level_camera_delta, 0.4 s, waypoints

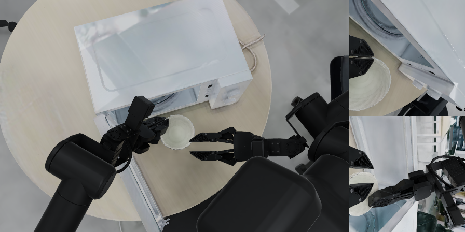R 55 859 126, -94 34 4, -2 -16 99, 26. L -31 908 197, 49 76 43, 78 -16 -60, 5. Camera 1097, 0 97 23, 100 0 0

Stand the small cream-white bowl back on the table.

R588518496500498497499 L501500500501500500495
